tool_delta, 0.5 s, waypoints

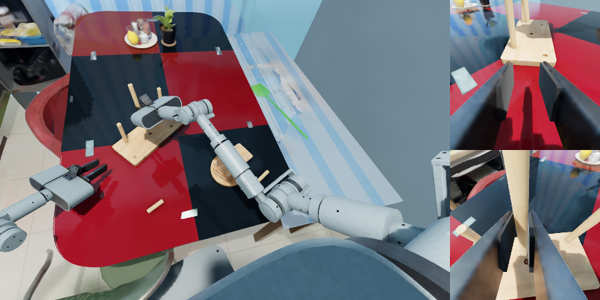R -233 651 566, -62 58 53, 66 1 75, 14. L -350 742 359, 43 44 79, 87 1 -49, 30. Base. Head -29 60. Camera 812, 12 84 53, 99 -14 0

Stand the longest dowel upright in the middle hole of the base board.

R485505505499499499486 L500500500500500500501 B500500500 E501500
